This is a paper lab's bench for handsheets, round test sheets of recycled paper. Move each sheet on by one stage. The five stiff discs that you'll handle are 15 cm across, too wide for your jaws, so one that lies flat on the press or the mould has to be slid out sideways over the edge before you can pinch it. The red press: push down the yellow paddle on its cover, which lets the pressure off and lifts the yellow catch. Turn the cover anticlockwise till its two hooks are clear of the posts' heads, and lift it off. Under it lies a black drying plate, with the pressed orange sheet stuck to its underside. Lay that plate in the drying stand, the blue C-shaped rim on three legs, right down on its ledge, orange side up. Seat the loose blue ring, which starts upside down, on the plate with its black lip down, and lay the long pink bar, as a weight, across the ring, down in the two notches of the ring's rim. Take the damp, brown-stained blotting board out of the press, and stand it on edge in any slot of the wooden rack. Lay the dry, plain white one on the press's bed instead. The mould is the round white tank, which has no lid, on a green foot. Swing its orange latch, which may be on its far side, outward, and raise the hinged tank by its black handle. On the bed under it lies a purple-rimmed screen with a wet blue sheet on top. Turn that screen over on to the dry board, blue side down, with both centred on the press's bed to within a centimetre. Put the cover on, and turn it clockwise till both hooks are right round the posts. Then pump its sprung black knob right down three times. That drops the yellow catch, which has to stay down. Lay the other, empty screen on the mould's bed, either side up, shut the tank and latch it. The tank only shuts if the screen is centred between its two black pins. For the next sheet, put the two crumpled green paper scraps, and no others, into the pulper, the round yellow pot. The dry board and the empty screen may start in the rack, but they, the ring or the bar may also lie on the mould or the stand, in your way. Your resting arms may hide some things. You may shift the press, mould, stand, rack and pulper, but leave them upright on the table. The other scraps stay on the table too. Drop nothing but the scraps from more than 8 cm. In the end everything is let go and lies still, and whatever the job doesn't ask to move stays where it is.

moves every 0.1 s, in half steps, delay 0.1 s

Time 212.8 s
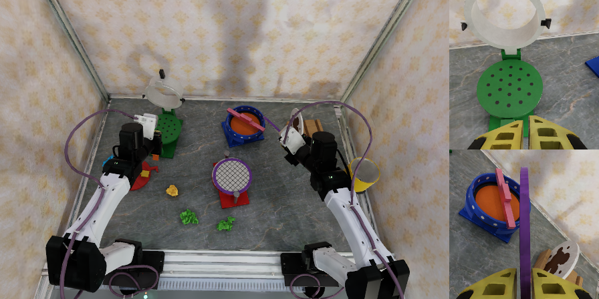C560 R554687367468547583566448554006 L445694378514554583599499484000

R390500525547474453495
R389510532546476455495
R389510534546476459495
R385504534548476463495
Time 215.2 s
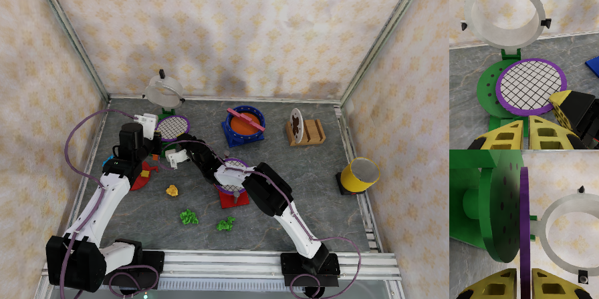C560 R459723393441520578489402517006 L445694378514555583599499484000

R499480506506502503495
R499484506504502504495
R500490504
hold
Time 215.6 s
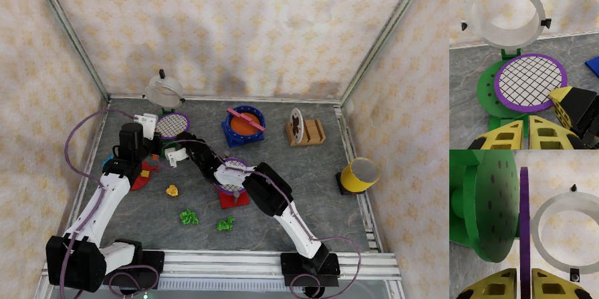C560 R459721394441517579490402514006 L445694378514555583599499484000

hold
hold
hold
R500504500
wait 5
R496508502
R492514505
R489520507
R489524507
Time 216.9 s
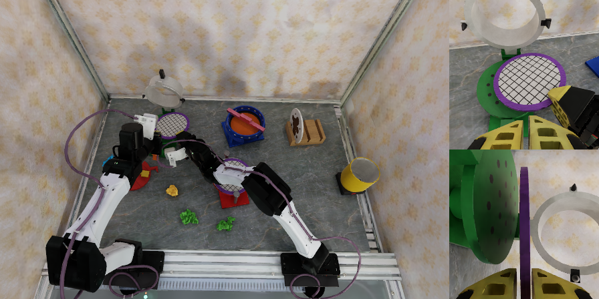C560 R458722395442517579490401514006 L445694378514555583599499484000

R492518505
R494510501
R498504500
hold
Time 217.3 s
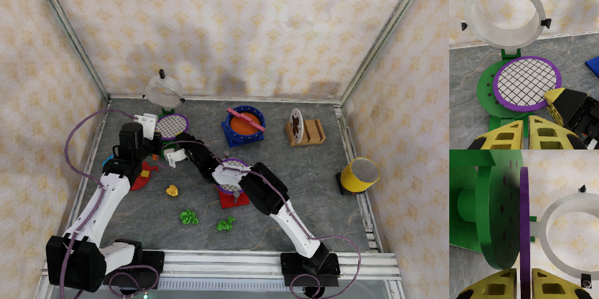C560 R457725395442517579490402514006 L445694378514555583599499484000

R498502498500500502540
R498502498500500500540
R498502498500500500540
R498504498500500500529
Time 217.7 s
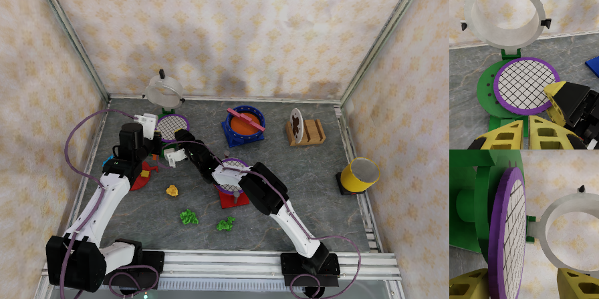C560 R457725395442517579490401514047 L445694378514555583599499484000

R500502498500500500522
R500502500500500500508
R500504500
R500506500
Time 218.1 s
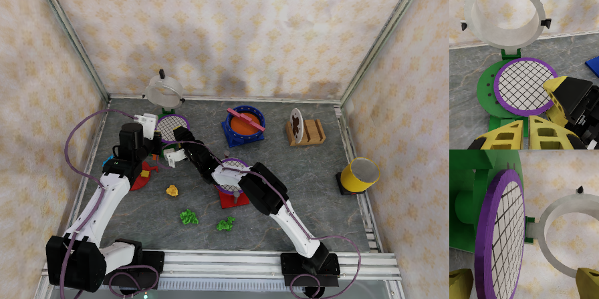C560 R457725395441516579491401513072 L445694378514555583599499484000

R502506500
R502512500496500496500
R502518498491500493500
R504532496485500490500
R507542491480500486500
R519540474481500488500
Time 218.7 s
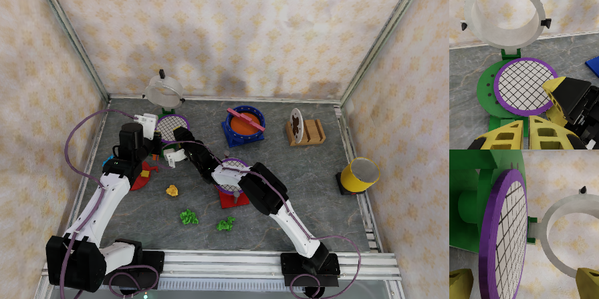C560 R457726395442518579489402515072 L445694378514555583599499484000

R532530458485500490500
R537522452487500493500
R535490454494502499500
R519448474501502506500
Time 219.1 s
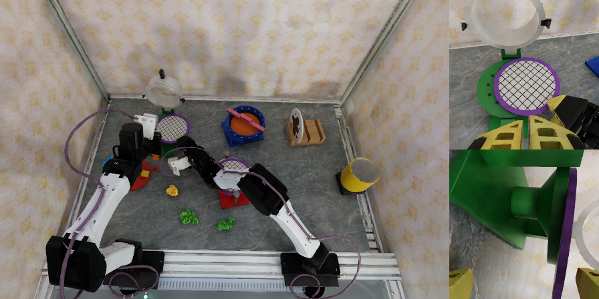C560 R461737390444529577481404523072 L445694378514555583599499484000

R512448485503502508500
R507448493503502508500
R510450495503502508500
R510452495501500508500
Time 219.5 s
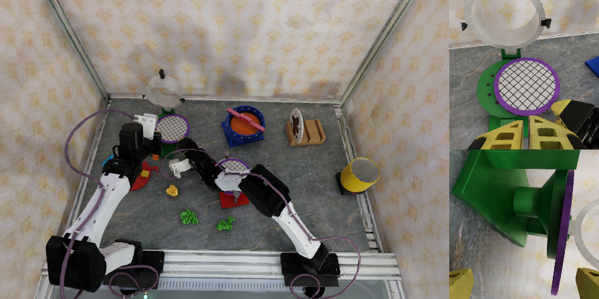C560 R462736388444530577481405523072 L445694378514555583599499484000

R510452495501500508500
R506452497503500508500
R502462500503500506500
R502482500
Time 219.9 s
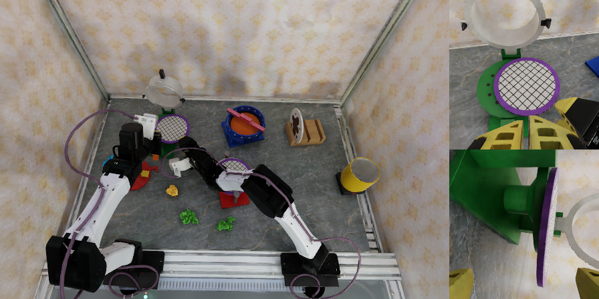C560 R463731387443528578484404522072 L445694378514555583599499484000

hold
R502512500
R502510500
R500508500
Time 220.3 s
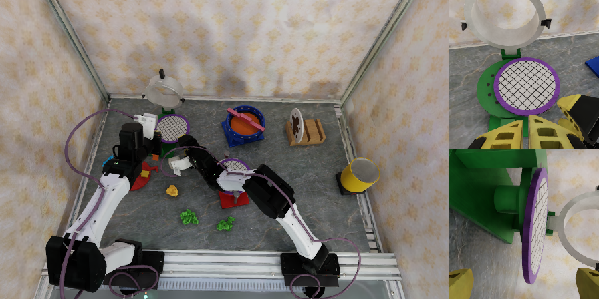C560 R463730387443527578485404522072 L445694378514555583599499484000

R500506500
R498506498
R498506498
R500506498
R500506500
R500506500
R500506500
R500506500
R500506500
R500506500
R500506500
R500506500
R502488498
R504470496
R520438502496504502500
R539404508495506507500
R573390525488516519500
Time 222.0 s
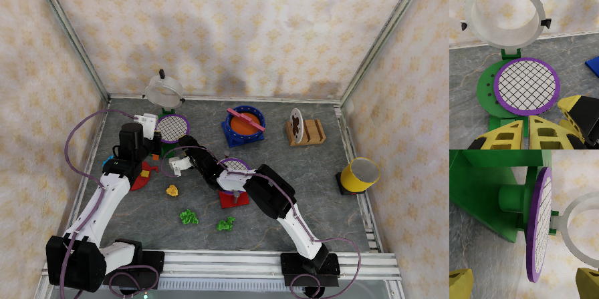C560 R464729387444529577483404524072 L445694378514555583599499484000

R605398545479526528500
R632428555471532533500
R640456552465532534500
R636468536464530536500
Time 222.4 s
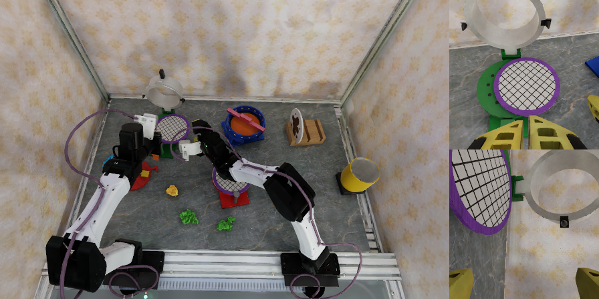C560 R479712394451528583500405531072 L445694378514555583599499484000

R629464525464530538500
R628458515466532542500 L513514511496490498500
R630454509467532546500 L526528521492480497500
R635458500469534547500 L548550539487460495500
